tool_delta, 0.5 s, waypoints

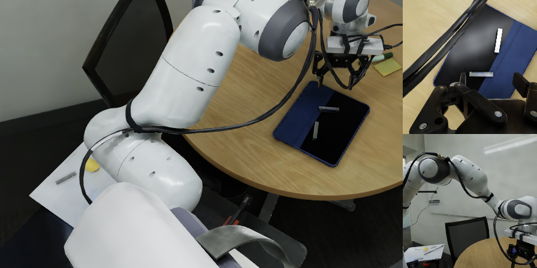R 364 1027 906, -1 94 -33, -100 1 9, 76. Camera 1120, 0 81 59, 100 0 0

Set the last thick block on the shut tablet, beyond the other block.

R523519486498501498499
